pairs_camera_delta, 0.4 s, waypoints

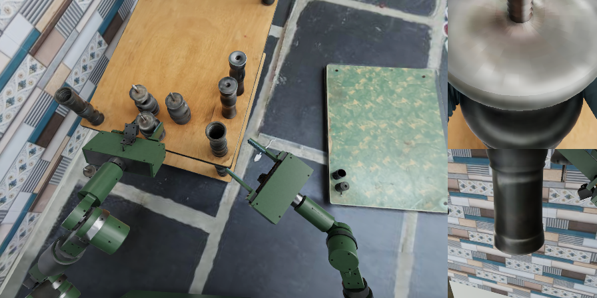R 43 21 573, -78 -61 11, -62 76 -21, 85. L -196 -60 620, 18 -60 78, 98 20 -7, 57. Base. Camera 1009, -4 -29 -96

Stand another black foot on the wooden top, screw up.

R: position x=+0 y=+0 z=+0 rotation rx=-0.1 ry=-0.1 rz=+0.0 grip=+1 | L: position x=+5 y=-14 z=+2 rotation rx=+0.1 ry=+1.3 rz=+0.5 grip=-40 | base forward=+0 left=+0 turn_left=+0.0
